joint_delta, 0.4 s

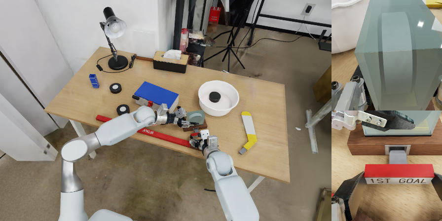R joints -83 -40 65 101 130 -34 4, 606 -196 15, 72 36 -60, 45 -89 0, 76. L joints 121 73 -94 -65 -116 19 24, 678 -170 47, 42 -84 -36, -90 -44 0, 42. Camera 30 -184 952, 58 17 -79, 28 -96 0

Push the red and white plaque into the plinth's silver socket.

R513453454485520534468458 L501501500500501502500458
